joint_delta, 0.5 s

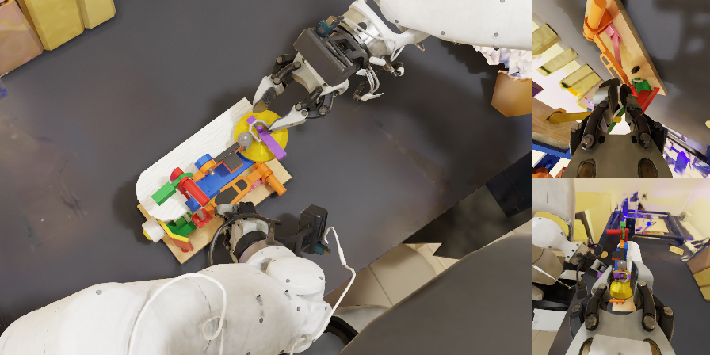R joints 21 -40 -40 -81 -40 -54 -45, 438 -110 290, -6 98 -20, 100 8 6, 29. L joints -20 -100 48 -105 43 17 -63, 400 -15 93, 71 -6 -70, -56 55 -61, 0. Camera 208 46 1001, 22 -15 -96, -56 -83 0

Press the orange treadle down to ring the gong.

R500500500500500500500499 L514516498542512463525500
